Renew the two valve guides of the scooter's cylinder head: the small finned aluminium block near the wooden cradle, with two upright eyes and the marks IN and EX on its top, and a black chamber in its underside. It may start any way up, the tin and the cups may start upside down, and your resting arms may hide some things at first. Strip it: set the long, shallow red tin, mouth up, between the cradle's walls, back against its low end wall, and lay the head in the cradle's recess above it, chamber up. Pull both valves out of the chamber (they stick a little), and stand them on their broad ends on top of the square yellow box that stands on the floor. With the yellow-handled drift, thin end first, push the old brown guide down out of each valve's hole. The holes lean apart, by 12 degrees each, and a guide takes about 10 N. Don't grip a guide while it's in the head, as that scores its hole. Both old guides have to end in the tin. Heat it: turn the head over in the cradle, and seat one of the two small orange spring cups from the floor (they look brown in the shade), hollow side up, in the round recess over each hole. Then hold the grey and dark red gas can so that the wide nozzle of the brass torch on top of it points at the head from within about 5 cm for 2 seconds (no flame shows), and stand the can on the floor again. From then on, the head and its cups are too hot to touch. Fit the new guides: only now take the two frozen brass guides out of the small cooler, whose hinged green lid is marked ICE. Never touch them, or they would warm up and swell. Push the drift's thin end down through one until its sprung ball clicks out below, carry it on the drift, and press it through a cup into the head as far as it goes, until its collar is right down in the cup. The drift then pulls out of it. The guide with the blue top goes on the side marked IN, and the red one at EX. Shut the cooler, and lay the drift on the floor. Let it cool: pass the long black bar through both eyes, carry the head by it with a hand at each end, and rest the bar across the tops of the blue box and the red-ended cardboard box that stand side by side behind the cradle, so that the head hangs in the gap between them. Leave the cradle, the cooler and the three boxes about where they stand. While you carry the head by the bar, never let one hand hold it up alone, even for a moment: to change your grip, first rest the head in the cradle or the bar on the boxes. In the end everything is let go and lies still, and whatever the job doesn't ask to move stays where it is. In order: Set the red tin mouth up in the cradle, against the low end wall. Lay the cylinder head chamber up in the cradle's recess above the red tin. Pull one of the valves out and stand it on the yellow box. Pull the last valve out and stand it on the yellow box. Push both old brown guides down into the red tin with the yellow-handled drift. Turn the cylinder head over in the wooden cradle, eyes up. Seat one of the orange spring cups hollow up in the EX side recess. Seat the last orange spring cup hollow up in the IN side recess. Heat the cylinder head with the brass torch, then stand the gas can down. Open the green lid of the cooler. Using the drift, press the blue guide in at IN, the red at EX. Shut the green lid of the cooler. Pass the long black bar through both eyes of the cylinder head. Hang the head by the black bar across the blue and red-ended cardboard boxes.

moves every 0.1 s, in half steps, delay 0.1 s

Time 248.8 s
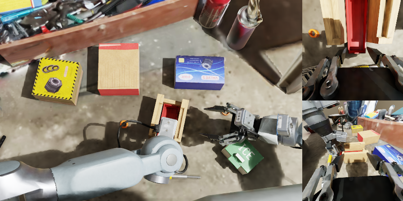C575 R535763304411542519521500598072e641672233 L510792289503598519598501479064e427685249

L497434490
L505412495
L506408499
L499412494
L491414491502498498500
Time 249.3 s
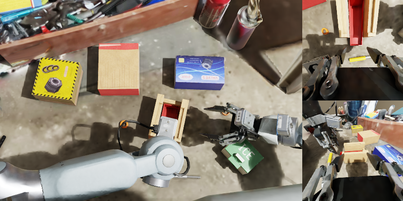C575 R535763304411542519521500598072e641672233 L508776286502598518598501480064e421682248

L468448483502494498532e456468494
L448478479505490497532e447464478
L437498473504490499523
L442500468504488499507
L440500465502488498500
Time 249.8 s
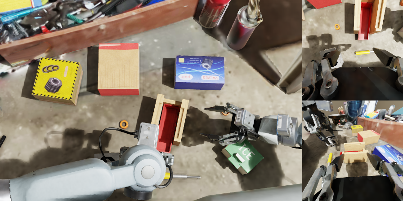C575 R535763304411542519521500598072e641672233 L497768281502598521599501487095e410674243

L440502465502490500500
L440500469502490500500
L442502466502488498500
L444502470502488498500
L467502477500494500500
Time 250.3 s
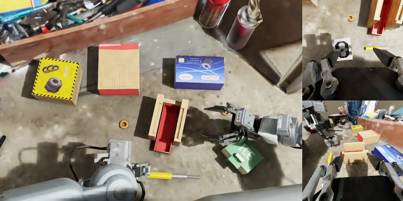C575 R535763304411542519521500598072e641672233 L480769273500597524600500498096e399665232

L472500484502496500500
L474498486502494498500e484482469
L470500482
L479500489502496498500
L481500493
